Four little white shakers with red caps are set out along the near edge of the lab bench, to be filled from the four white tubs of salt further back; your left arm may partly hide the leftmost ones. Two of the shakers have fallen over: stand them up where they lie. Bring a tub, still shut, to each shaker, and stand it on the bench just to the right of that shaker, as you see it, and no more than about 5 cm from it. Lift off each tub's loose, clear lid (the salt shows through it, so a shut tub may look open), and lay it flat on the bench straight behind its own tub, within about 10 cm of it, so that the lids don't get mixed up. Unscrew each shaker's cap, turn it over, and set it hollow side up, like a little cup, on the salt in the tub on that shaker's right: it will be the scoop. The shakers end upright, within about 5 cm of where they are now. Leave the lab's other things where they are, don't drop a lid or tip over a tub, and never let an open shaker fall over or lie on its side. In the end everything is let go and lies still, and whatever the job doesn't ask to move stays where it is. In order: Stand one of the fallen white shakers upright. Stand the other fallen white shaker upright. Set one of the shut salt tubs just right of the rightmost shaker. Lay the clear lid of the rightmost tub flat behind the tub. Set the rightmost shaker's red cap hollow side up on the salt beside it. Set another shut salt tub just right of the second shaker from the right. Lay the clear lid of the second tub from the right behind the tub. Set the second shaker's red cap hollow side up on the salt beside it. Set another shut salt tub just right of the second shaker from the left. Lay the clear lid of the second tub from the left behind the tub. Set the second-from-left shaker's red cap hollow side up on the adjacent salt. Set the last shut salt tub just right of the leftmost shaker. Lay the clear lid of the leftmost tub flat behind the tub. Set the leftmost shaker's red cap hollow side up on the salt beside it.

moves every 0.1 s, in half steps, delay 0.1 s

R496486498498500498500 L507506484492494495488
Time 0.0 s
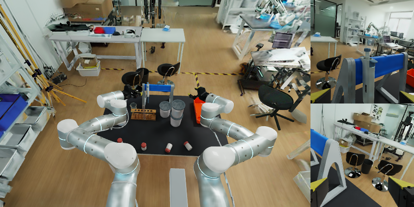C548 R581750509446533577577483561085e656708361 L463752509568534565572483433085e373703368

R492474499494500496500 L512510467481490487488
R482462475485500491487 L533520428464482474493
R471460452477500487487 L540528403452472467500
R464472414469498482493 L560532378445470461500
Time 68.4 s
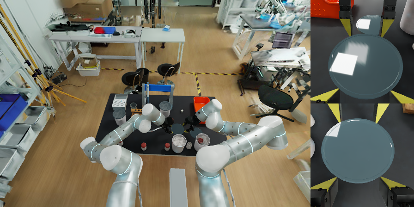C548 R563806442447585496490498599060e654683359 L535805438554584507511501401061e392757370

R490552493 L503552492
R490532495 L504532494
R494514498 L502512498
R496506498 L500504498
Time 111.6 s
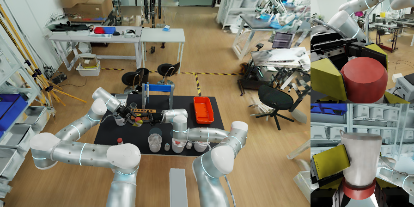C548 R465736419405482474526499404042e636731385 L469749419578549462456500410041e367681334

R501494512 L497508512500510502490
R500486504 L498514504
R500484500 L498518500
R500486500 L498516500e496516502
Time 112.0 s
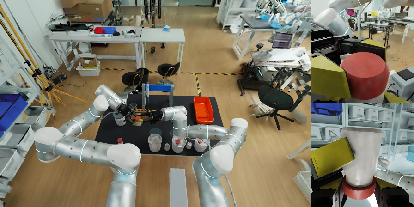C548 R465735421406483471530500405042e635727388 L469750420575550457450500413041e368681340

R500488496 L498510502e496514500
R500492494 L496504504
R499494492 L496502502
R499496492 L496502502
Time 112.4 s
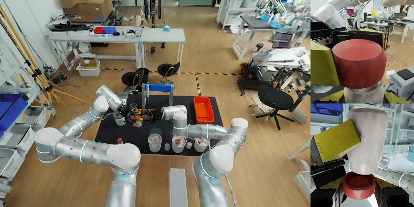C548 R465734422406483471530500404042e635726388 L469752420575550456450500413041e367683341

R500496494
R500498496
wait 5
R514500501504500500490 L498506500
R528498504508502499490 L494514502500498500490
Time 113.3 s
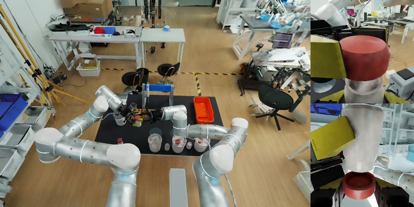C548 R465733421406483470531500405042e636726387 L469752420575550457450500413041e367683340

R550504505532510500490 L494530498500490500490
R566506498554516501490 L496542492500484502490
R569512488570520500490 L500550474500478502490
R567518480582524497490 L508552467500474502490
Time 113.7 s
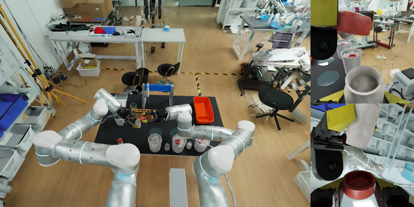C548 R474735420404492473524530408042e643724379 L468758421578552464457500410041e366686336

R566516472586518495490e555478416 L513552459498472502490
R566516466586514493490e551470415 L515550459498472502490
R562518472587510488490 L515548457498474500490
R560520468587506486490 L515550457498474498490
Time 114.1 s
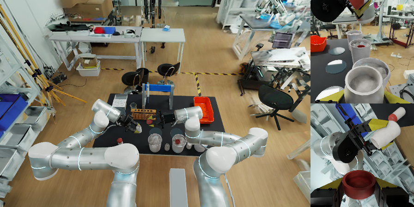C548 R487739414402512485518582445042e653720363 L469769416582554480477500403041e365691322

R551534477587502484490 L513550459498472498490e505544420
R539544481585500483490 L515550459498472498490
R521560487583494479490 L516548463500472496490
R507570488581490475490e495476520 L516548463498472496490
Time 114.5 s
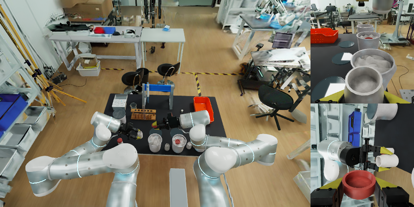C548 R495746410404529499529595509042e658716352 L471780410584555497496501400041e366699308

R501578492580486469490e487464551 L514550463498470496490
R497582482580480465490 L514552463498470496490
R497582490580474463490 L514554469498472494490
R499586492576472461490 L515554477497472492490
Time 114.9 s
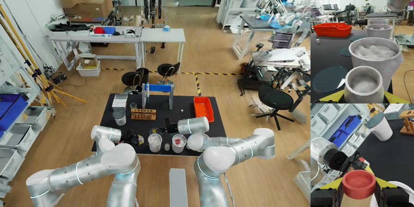C548 R496759407412546513542562566042e655709361 L473791405583554515517502401041e369708295

R500580494572472461490 L511554487498472494490
R498576494566470460490e404362624 L507554492498474494490e515546481
R494556504550474469490e446428564 L504540496498482496490e506528496
R490520527537484482490 L507528492498490496490
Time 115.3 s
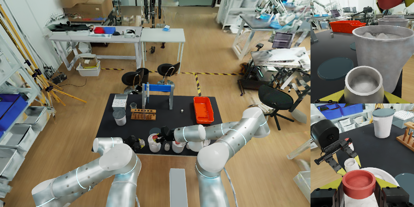C548 R497776403423560522536513592042e644690380 L474801404581551531535501406041e373719289

R493498516516496495490 L504512498
R497488512 L498506498e498498504
R498496504 L496502500e496492506
R500498502
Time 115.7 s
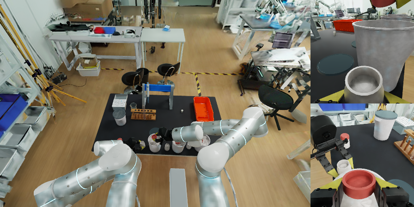C548 R496777406426562525532501595042e644690381 L475804403580550533538500407041e373721288

L504496500
L502496500
hold
hold
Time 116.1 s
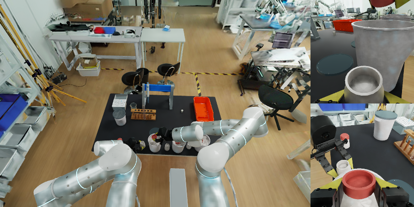C548 R496777406426562525532501595042e644690381 L475804403580550533538500407041e373721289

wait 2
R496508502 L502508500
R494518502 L504516500
R490540505 L506532500
R488554505 L506544502e494524526
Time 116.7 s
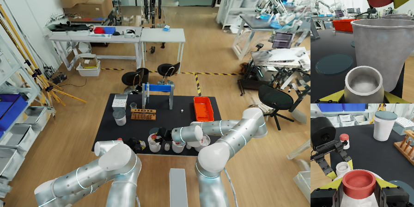C548 R495779406425561525532500595042e644693381 L476805403580549533538500408041e373722289

R490554505 L506542500e494520528
R494548504 L508536497
R500534502 L504524498
R502524500e502520500 L498516500
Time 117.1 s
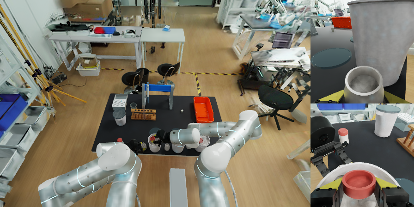C548 R493787407425561525532500595042e643701384 L477812403581549533538500407041e372726293

R502514498500500500514e504514496 L498508500498500502528
R502508500500500500508 L498506500498500500528
R504504502 L498504500500500500520
R502504500 L498504500
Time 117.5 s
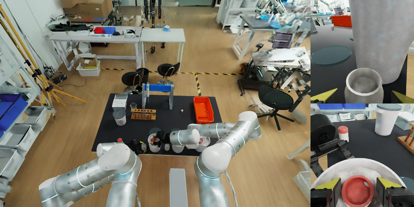C548 R493789407425561525532500595050e643704384 L477813403580550533538499407066e372727294

hold
R500502500 L496502500
R502486500 L486492497
R504472498 L477482491e495464488
R504452496 L463466488e496442476
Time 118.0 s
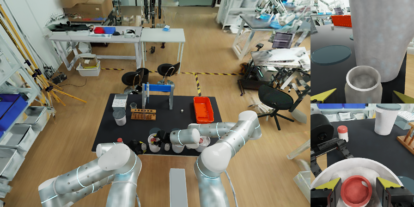C548 R493788407425561525532500595050e643702384 L475812403580550533538500407068e373725292

R506442496 L463454480
R504454496e513472479 L467460484
R500468496e511488483 L473470492
R500486496 L490484495
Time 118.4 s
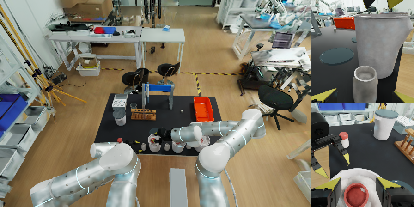C548 R494779407425561525532500595050e644695381 L468806400580550533538499407068e373714287

R500494498 L498492498e496486504
L504494500e495490510
L506496498
L506498500
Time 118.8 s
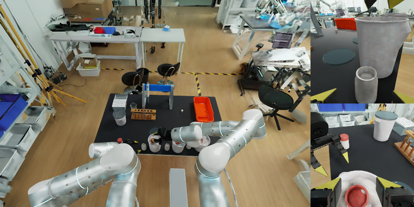C548 R494778407425561525532500595050e645695380 L467805400580550533538500408068e373711286

L504498500
hold
hold
hold
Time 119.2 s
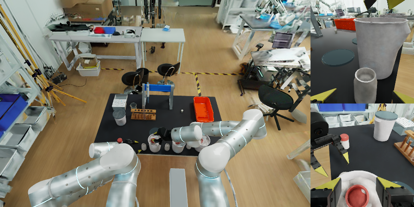C548 R494778406425561525532500595050e645694380 L467804400580550533538500408068e373711286

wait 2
R500494500 L498482502
R500486500 L496466504500502502500
R493460512500500498526 L483436521502508506508
R488438527500500496526 L472414538503512510508
